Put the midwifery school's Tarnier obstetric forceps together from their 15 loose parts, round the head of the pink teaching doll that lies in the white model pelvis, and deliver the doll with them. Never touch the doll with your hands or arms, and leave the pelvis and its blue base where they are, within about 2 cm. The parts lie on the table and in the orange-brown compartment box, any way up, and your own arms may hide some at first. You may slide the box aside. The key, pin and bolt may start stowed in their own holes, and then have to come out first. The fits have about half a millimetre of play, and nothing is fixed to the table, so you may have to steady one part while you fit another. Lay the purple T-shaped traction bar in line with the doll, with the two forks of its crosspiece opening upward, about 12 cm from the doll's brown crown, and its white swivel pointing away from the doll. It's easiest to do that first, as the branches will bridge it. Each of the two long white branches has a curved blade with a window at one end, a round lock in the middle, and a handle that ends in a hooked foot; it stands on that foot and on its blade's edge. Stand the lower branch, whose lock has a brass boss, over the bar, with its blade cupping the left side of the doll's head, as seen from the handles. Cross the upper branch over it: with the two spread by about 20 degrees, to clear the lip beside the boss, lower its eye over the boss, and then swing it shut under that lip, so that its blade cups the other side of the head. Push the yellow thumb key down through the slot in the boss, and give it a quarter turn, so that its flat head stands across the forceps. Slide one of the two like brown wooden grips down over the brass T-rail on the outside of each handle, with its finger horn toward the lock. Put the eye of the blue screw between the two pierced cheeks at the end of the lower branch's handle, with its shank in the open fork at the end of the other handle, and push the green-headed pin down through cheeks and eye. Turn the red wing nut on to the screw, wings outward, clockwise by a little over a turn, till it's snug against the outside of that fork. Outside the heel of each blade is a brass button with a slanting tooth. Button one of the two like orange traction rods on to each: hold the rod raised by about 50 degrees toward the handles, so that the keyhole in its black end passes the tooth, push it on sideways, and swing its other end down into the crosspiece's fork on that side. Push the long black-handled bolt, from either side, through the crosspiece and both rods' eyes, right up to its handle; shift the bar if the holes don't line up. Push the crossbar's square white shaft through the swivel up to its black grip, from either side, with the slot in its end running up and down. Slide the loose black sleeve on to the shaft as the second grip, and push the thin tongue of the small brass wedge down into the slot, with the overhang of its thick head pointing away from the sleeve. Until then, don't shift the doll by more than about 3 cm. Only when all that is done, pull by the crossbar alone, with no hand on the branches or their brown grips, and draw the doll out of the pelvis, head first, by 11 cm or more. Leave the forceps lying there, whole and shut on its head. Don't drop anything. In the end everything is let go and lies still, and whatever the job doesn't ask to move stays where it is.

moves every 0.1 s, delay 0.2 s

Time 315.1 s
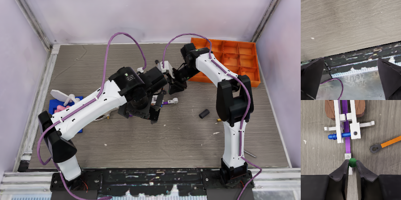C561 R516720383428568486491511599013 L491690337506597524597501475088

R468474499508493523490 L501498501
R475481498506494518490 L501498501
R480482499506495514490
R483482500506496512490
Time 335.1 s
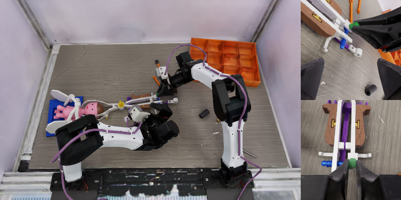C561 R504724381413546482479497598013 L506718361490533594557424532088

R507500502498502498490
R506500502498502498490
R506500502498502498490
R505500502
R503500502
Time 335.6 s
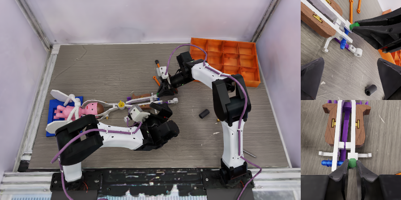C561 R504724381413546482479498598013 L506718361490533594557424532088

R501500502
hold
hold
hold
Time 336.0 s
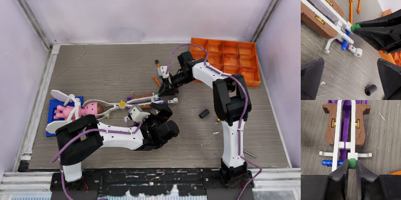C561 R505724381413546483480499598013 L506718361490533594557424532088

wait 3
R499500501501500500520
R499500501501500500520
R499500500501500500518
R496494498500499503500
R494491497500498505500
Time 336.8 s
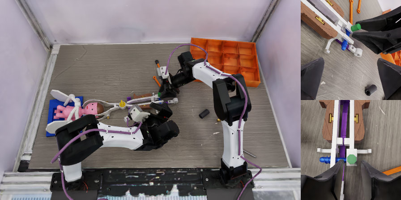C561 R507726382415550484481500598031 L506718361490533594557424532088

R494491497500498505500
R494491497500498505500
R494491497500498505500
R495492498501499504500
R498493499501499503500
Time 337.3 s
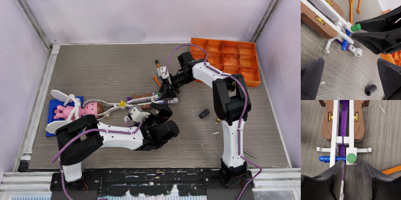C561 R507726382415549484481500598032 L506718361490533594557424532088

R502493500
R512492505503500499500
R521490511504500496500
R531492522508501489500
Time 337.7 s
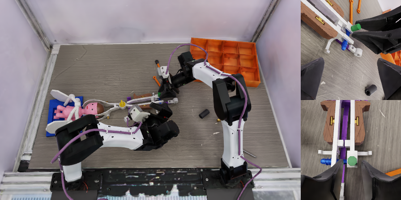C561 R506725382414547483481500598032 L506718361490533594557424532088

R536495532512501484500
R531504525510501483500
R534514522508501479500
R539520521507501475500
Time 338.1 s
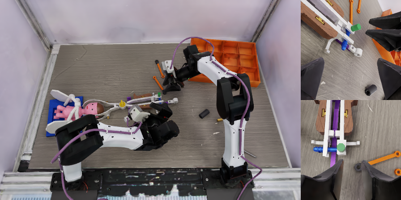C561 R512720389415552489482492598032 L506718361490533594557424532088

R535518519506501478500
R541514522508501476500
R546512522508500475500
R541511519507500477500
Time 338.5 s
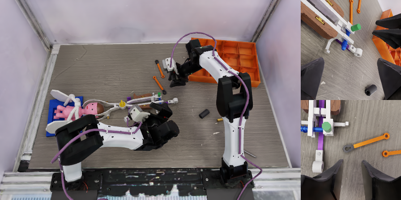C561 R520721396425566495481486597032 L506718361490533594557424532088

R546510520507499476500
R550510517506499474500
R545509515504499476500
R549507515504499475500
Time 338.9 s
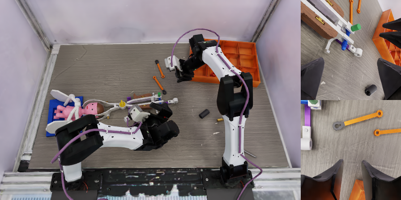C561 R528721402435576500479482596032 L506718361490533594557424532088

R552505513504498474500
R548505510503498476500
R552502510503497474500
R555501510502497473500
